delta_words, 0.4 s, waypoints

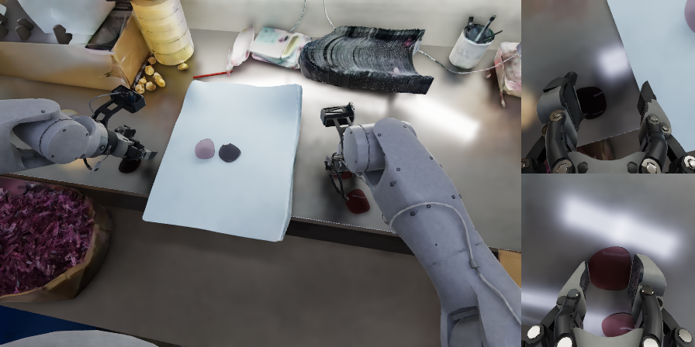R 146 685 377, -7 93 37, 99 2 14, 47. L -336 640 422, 21 88 43, 85 6 -52, 64. Camera 697, -6 88 47, 100 7 0

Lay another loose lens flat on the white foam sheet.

R left 1 ccw 1 close 14 L left 48 down 5 near 9 ccw 13 open 1
